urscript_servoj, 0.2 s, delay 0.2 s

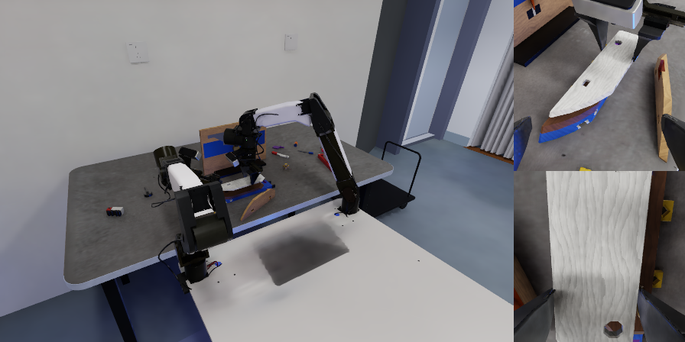R joints 48 114 98 -71 1 -44, 275 -23 82, 1 -1 -100, 100 1 1, 54. L joints -3 42 33 -35 48 37, 208 165 172, 44 -76 -49, -86 -50 0, 88. Camera -577 430 666, 75 -43 -49, -50 -87 0
servoj([0.8295, 1.9922, 1.7109, -1.2372, 0.0250, -0.7627]) # right
rq_move(100) # right
servoj([-0.0466, 0.7398, 0.5827, -0.6027, 0.8308, 0.6478]) # left
rq_move(1) # left

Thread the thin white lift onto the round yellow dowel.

servoj([0.7900, 2.0644, 1.8163, -1.2750, 0.0196, -0.8092]) # right
rq_move(218) # right
